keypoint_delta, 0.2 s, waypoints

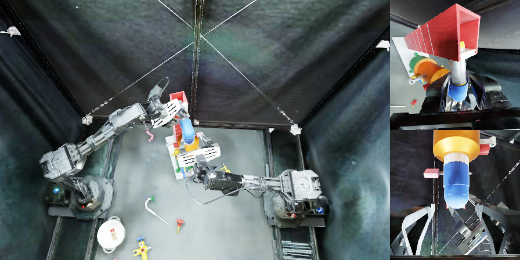R 21 830 373, -25 48 84, -96 1 -29, 61. L -12 846 468, 64 70 32, 68 -71 20, 36. Camera 1226, 4 90 44, 100 -4 0

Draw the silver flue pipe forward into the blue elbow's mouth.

R502496497500499501492498497 L498504506496503499502497501
